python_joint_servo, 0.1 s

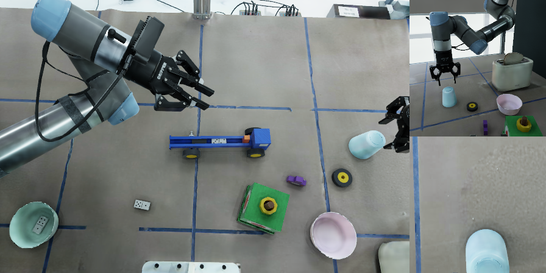R joints 58 -89 104 -77 125 133, 469 -531 118, 0 0 -100, -100 2 0, 70. L joints -46 -141 -66 -189 -145 -17, 459 -22 321, -26 -87 -42, -96 28 0, 29. Camera 195 -22 807, 35 0 -94, 2 -100 1
right.servo_j([1.004, -1.559, 1.822, -1.339, 2.189, 2.320])
right.gripper.move(0.070)
left.servo_j([-0.795, -2.461, -1.151, -3.298, -2.529, -0.304])
left.gripper.move(0.029)

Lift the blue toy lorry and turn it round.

right.gripper.move(0.069)
